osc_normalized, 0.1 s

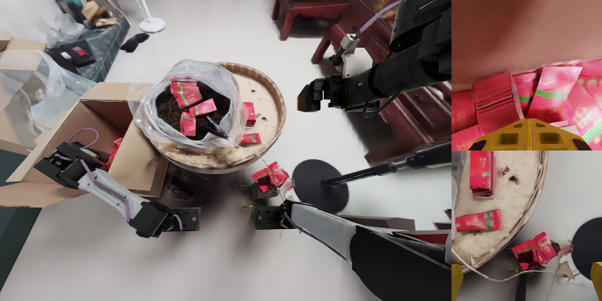R 279 -248 728, 45 2 -89, 3 -100 -1, 94. L 302 743 237, 19 54 -82, 96 -27 4, 0. Camera 33 12 990, 41 -2 -91, -2 -100 1

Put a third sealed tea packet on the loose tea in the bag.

[0.000, 0.000, 0.000, 0.000, 0.000, 0.000, -1.00, 0.004, 0.019, 0.002, 0.020, 0.000, 0.000, 1.00]
